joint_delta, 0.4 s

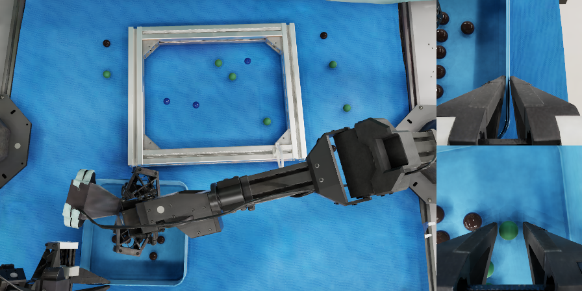R joints 14 56 -44 -10 60 28, -122 160 20, 7 34 -94, 99 -17 1, 22. L joints -65 8 44 -104 -44 54, -258 193 62, 0 -73 -68, -100 0 0, 3. Camera -159 11 791, 21 -3 -98, 2 -100 3

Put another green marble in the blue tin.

R493400574506519490499 L500500500500500500497
